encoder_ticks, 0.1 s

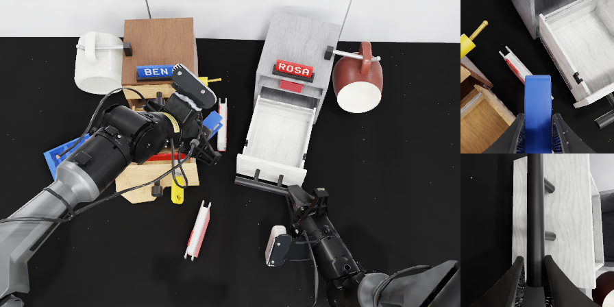R joints 42 99 -16 28 -57 -82, 303 -133 51, 86 30 -40, 46 -13 88, 13. L joints -35 101 -84 -4 42 11, 385 28 152, 42 -38 -82, -68 -73 -2, 20. Camera 22 -14 884, 40 -1 -92, -2 -100 0
2530,3177,1864,2370,1399,1119,13,1645,3199,1091,2003,2527,2176,20

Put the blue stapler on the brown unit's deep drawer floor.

2530,3177,1864,2370,1399,1119,0,1704,3172,1128,1933,2518,2290,0
